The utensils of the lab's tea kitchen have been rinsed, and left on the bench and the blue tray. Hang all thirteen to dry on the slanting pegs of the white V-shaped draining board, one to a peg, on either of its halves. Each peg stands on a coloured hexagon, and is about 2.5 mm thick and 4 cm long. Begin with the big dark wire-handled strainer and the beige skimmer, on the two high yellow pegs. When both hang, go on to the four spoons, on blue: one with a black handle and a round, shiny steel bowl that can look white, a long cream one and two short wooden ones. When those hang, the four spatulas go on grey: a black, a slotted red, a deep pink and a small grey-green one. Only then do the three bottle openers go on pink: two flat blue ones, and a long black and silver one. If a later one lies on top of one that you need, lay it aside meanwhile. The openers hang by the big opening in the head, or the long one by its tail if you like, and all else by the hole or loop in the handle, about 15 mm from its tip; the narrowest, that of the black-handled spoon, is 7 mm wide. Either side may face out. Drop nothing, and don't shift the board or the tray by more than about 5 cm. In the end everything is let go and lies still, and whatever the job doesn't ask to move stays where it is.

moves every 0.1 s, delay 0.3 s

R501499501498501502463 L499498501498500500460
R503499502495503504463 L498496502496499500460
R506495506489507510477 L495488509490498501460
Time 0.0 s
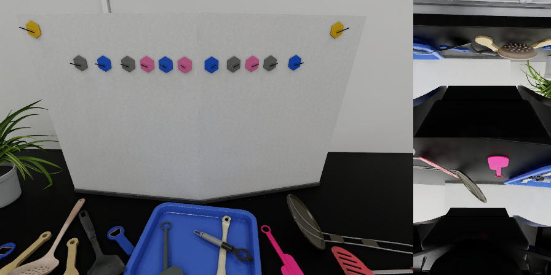C526 R563606301494525597400504492086 L416610295496534594400500496086

R510490509485511515500 L493477515486498501479
R514483517480517520500 L488465531483497501491
R517482522477521524500 L484460543481496501500
R519483529476524526500 L479468556479497501500
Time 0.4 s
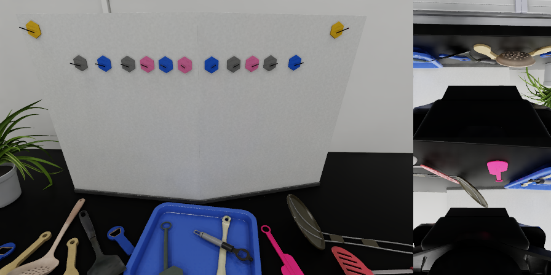C526 R564606302496534594400496498049 L415611296495545589400499495033

R519485533476527526500 L477475563479497499500
R521490538476529525500 L475488568479498498500
R524493541477530523500 L473497570479498497500
R525499543478530520500 L471507570480499497500
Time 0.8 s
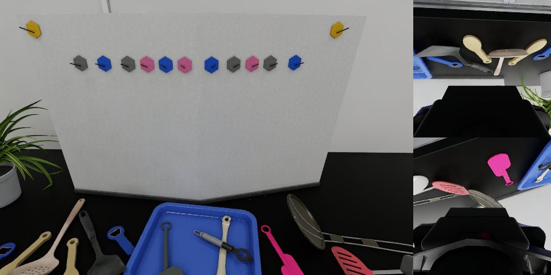C526 R569601310504559581408471526049 L409602311490566575400495492031

R527504543478532519500 L470513568481499496500
R528510543478533519500 L470522564483499495500
R530514542478534517500 L471526560484499494500
R532518539479535515500 L475526550486500494500
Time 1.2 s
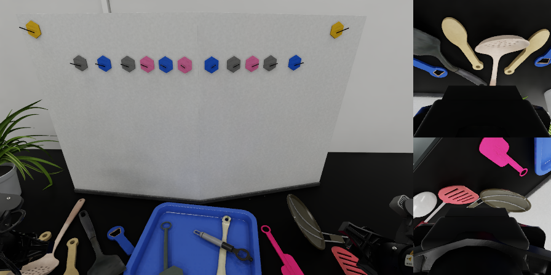C526 R576602328511582556437462568049 L398609338491585552401495491031

R531522536479536514500 L478522542488500495500
R532526531479536512500 L486510527493500496500
R532528528479536510500 L493499517496500497500
R529526519481532508500 L499486506
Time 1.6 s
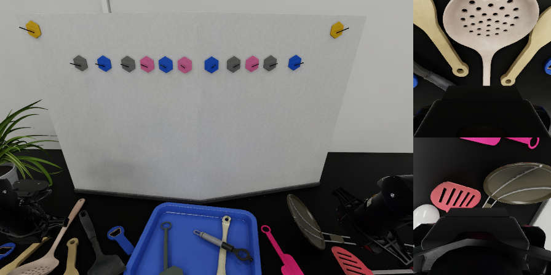C526 R584609343512593534470470591049 L390623354495593536400498491031

R526522511482529506500 L501478501
R521511501486521504500 L503474498
R516501494490514502500 L503473498503500499500
R510489487493508500500 L503473498503500499500
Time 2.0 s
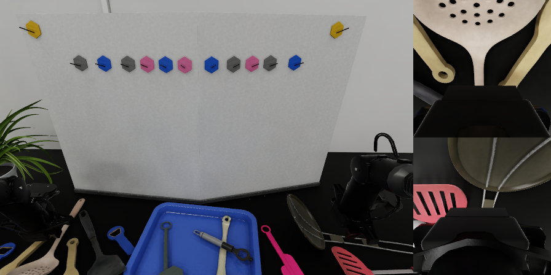C526 R592624356510599511507489599049 L387630359496595531400499491031

R506482484496504499500 L503473498503500499500
R504478483496502499500 L503475498
R505477483497502499500 L502480499
R505477483497501499500 L501489499
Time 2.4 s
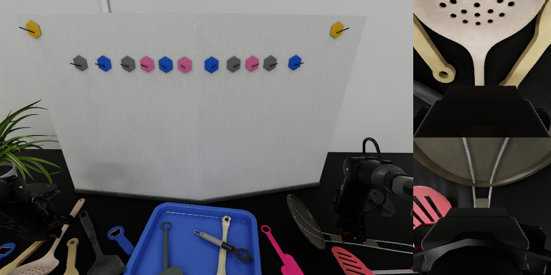C526 R595630359508600504518495598049 L387628358497595531400499491031

R504477482497501499500 L500497499
R504479484497501499500
R503484487
R502492491
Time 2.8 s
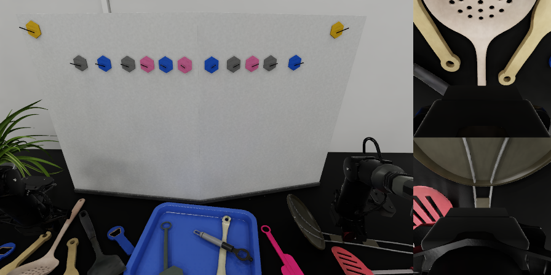C526 R595628358508600503519495598049 L388623358497594533400500491031

R502497495
R501499498
hold
hold
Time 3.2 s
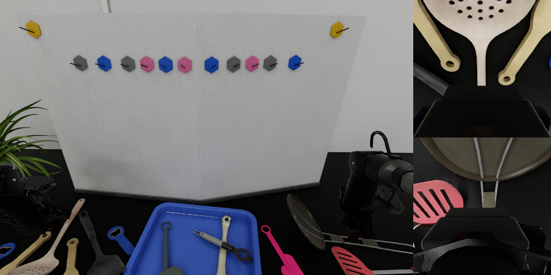C526 R595624355508600501520497598049 L388623358497594533400500491031

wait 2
R504504503 L501504506
R508508506499499500500 L501508511
R512522510 L500520518
R514535512497498500500 L499533522
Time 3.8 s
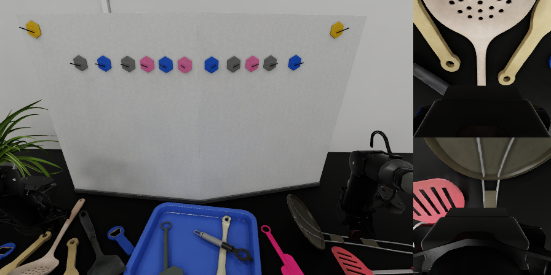C526 R596624355509600501519497598049 L388623359497594533400500491031

R510538509 L500535518
R505534507 L502532512500501500500
R502525505 L502523507
R500521502 L502518504
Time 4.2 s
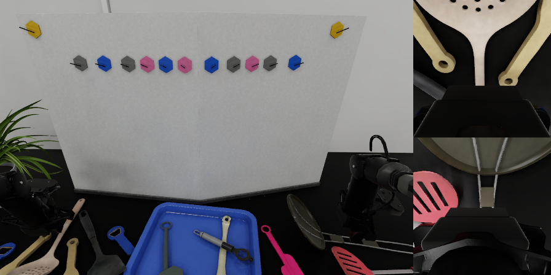C526 R600632357508600498518501598049 L387632363497595532400500491031

R500515500 L502512502
R500511499 L502508502
R500507499 L502505501
R500506499 L502504501
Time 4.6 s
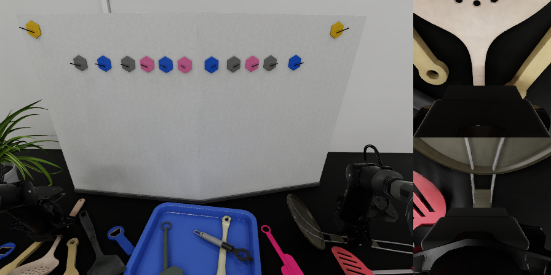C526 R600637358509600499517500599049 L387637364497595532400500491031

R499506499 L502504501
R500506499 L502504501
R500506499500501501460 L502504500500500500468
R500504499500501501460 L502504500500500500468
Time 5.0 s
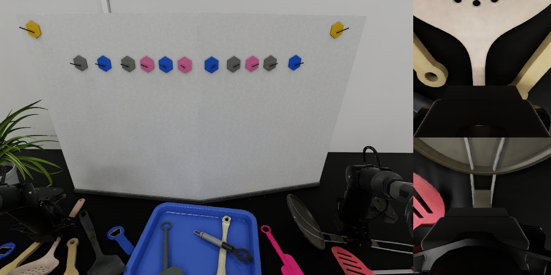C526 R600638358509600499517500599049 L387637364497594533400500491031

R499503500500501501465 L501503499499500500483
R499503499499501501475 L501503499499500500486
R499502499499501500475 L501503499499500500486
R499502499499500500475 L501503499499500500486
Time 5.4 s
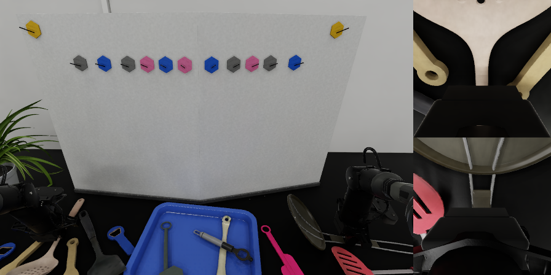C526 R600638358509600499517499599026 L387637365497594534400500491014

R499502499 L501503499
R499502499 L501503499
R499502499 L500502499
L500502499
L500502499
L500502499
L501502499
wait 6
R499495500 L500496500
R498489500 L500489500
R499481501 L502478500501500500490
R500472501 L503468501
R501462507505498498490 L503451505507497502490
R503453515511496496490 L502435510514493505490
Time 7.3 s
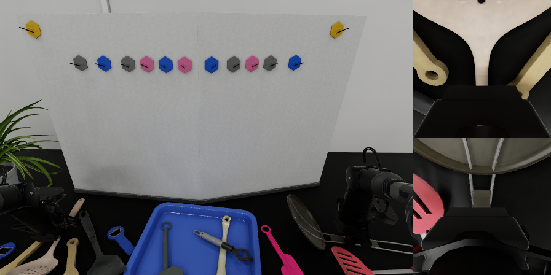C526 R600638358509600497518501598025 L387637364497595533400500491014

R509440523519491490490 L501416518525489506490
R514428529525487484490 L501406522532486506490
R519421534530481477490 L501401525537486504490
R521420535531477473490 L501397526539486502490
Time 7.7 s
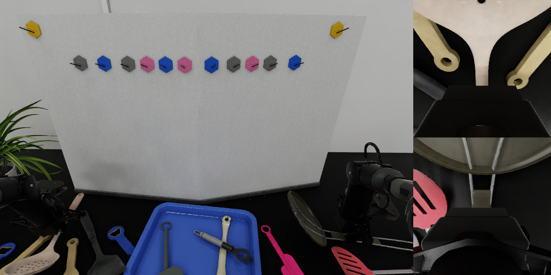C526 R601632359510599500516498599025 L389626366493592539401499486014

R518420535531474470490 L501395524541488500490
R514418535531473469490 L502392522542490498490
R507414536532471468490 L504389518543492496490
R500409536532470468490 L506386516544494495490
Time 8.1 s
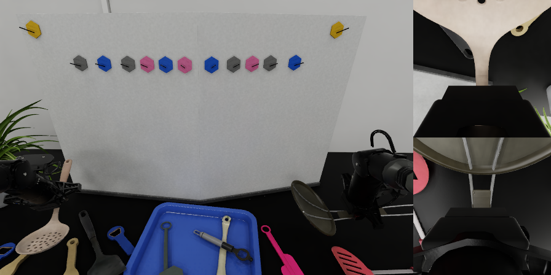C526 R608614368532589532488470595025 L391599373483572567405506469014

R492405535531469468490 L508383512544497494490
R486402533531468468490 L509381509544499494490
R477400529530467468490 L510378506544502493490
R470398525530466469490 L512374503545503493490
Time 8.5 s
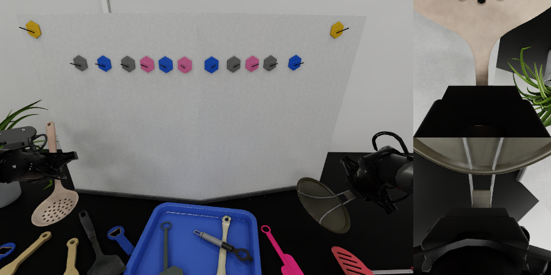C526 R610600376541570558457459580025 L393578378480549585409524465014

R464398519529466469490 L511376501543505494490
R461398514529467468490 L509381498541505493490
R461399508528468469490 L508396499535505495490
R460400503528469469490 L507411501530506496490
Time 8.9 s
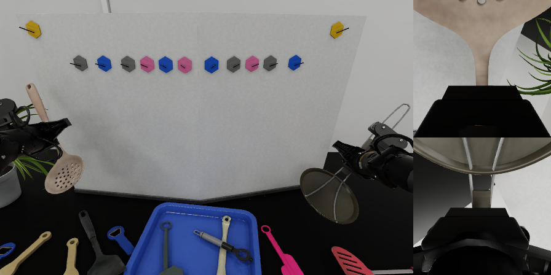C526 R604581385533544583423462551025 L395553382483521596413543475014

R463406499526473473490 L507433509523505500490
R467411495524477476490 L508450516518505502490
R478423495520484483490 L507459515515504504490
R487434495517489488490 L508462510514504503490
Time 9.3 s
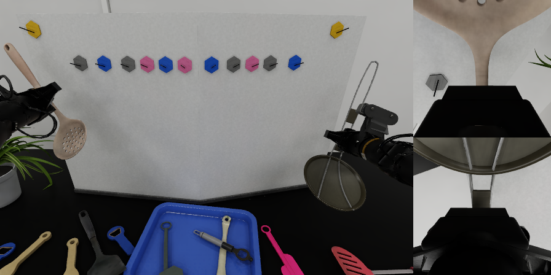C526 R594564391513521597403483517025 L396534386485499599417555488014

R498446504515494494490 L507459501513504503490
R505455512513497498490 L507455493513503503490
R508460512512498500490 L507453489514503503490
R507461508511499501490 L507453487513503504490
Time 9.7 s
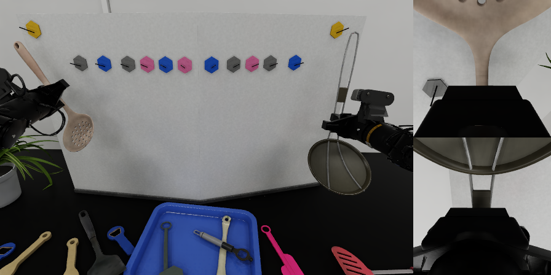C526 R590552393501509600400498502025 L396537394487498599417555490014

R503459500511498501490 L507455487513503504490
R499456494511498501490 L506455487513503504490
R497454489511498501490 L506461488511502504490
R496453488511498501490 L503470490508501502490
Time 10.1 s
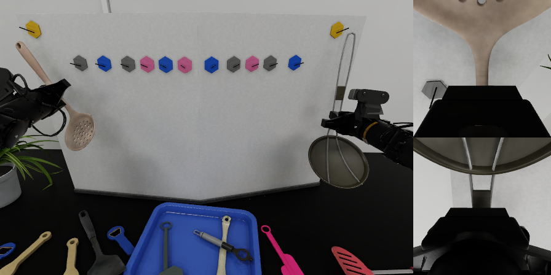C526 R594555400502508600400499502025 L396535394487497599417555491014

R496453488511498501490 L501483493505500501490
R496453488511498501490 L499495497
R496459489510498501490 L498502500
R496466490508499501490 L498505501
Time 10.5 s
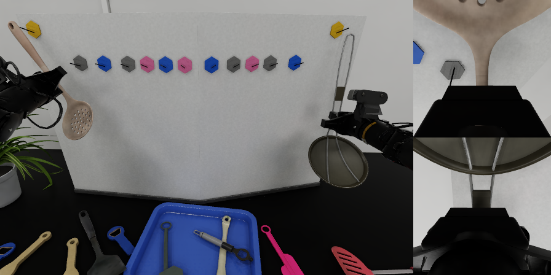C526 R594554401502508600400499502025 L398524391490486598415552499014

R496476493506499501490 L498506502
R499495498 L498506502
R501508503 L499505501
R501512504 L499504501
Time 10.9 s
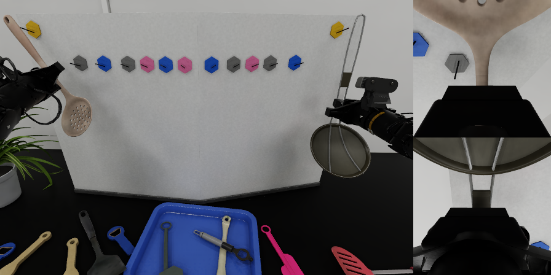C526 R593541398500497600400499500025 L398524391490485598415553499014

R501511504 L499503501
R501510503
R501508502
R500505501
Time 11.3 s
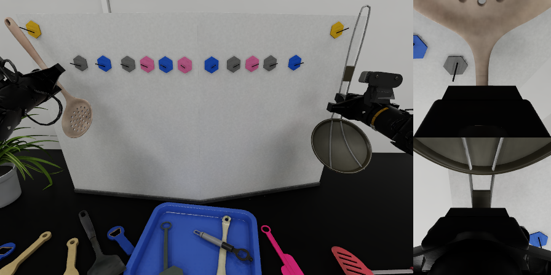C526 R593541398500497600400499500025 L398524391490486598415553499014

R500502501
hold
hold
hold
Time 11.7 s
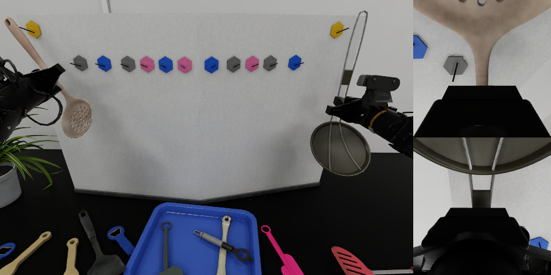C526 R593543398500498600400498500025 L398524391490486598415553499014

hold
R497502503500499500490 L500501504
R494504507 L499502507
R492506509499498500490 L498503510
R492505511 L498503512
R492502510 L498501511
R493500509501498499490 L499500508
R495498508 L499498504
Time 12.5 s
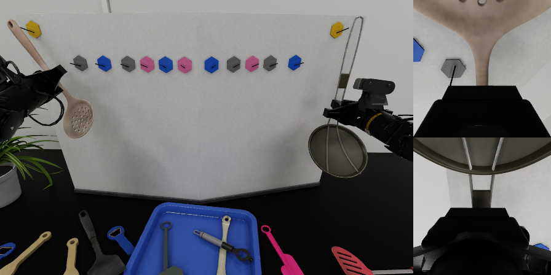C526 R592546401499500600400498499025 L398526394490486598416554499014

R496496507 L499497502
R496495507 L499497500
R495494507502498499490 L500497500
R495495508502498499490 L500497500
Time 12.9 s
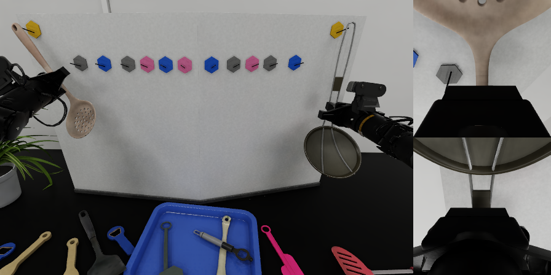C526 R591549404499501600400497499025 L398527396490486599416554499014

R495495509502498499490 L500497500
R494499507 L499497500
R493502505501498499490
R494503500500498499490
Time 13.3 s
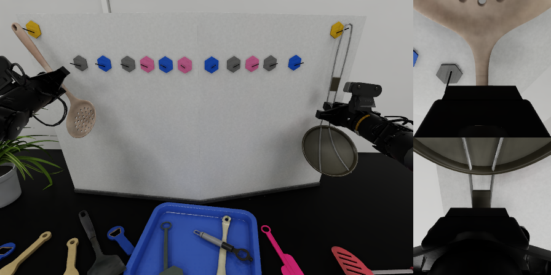C526 R591550407498500600400497498025 L398527396490486598416554499014

R494502497499499500490
R495499496
R495496496
R495495496
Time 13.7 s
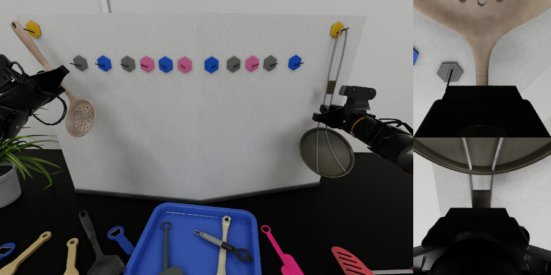C526 R590553409497502600400497497025 L397526396489486598415553499014

R496495496
R497495497
R498495498
R499496498
